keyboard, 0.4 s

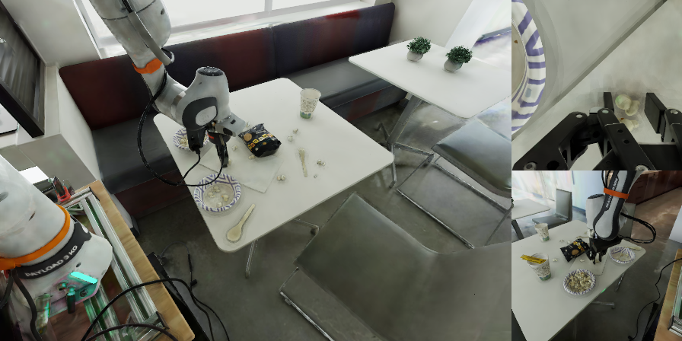R -115 629 595, 0 100 0, -29 0 96, 37. Camera 646, 1 75 66, 100 -1 0

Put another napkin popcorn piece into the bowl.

> d1 s1 x13
